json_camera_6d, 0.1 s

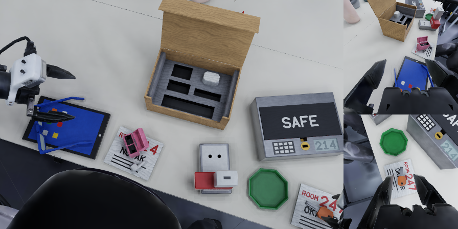R 300 178 582, -41 -1 91, 60 -75 26, 40. L -199 -35 610, 82 13 55, 11 92 -38, 82. Camera 669, 0 -31 -95
{"right": {"position": [0.300, 0.178, 0.582], "rotation": [-0.686, -0.658, -0.312, 0.603, -0.753, 0.262], "gripper": 0.040}, "left": {"position": [-0.199, -0.035, 0.610], "rotation": [0.555, -0.376, -0.743, 0.109, 0.917, -0.382], "gripper": 0.082}}

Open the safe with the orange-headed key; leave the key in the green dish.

{"right": {"position": [0.308, 0.189, 0.590], "rotation": [-0.722, -0.640, -0.265, 0.582, -0.768, 0.268], "gripper": 0.039}, "left": {"position": [-0.199, -0.035, 0.610], "rotation": [0.555, -0.376, -0.743, 0.109, 0.917, -0.382], "gripper": 0.082}}
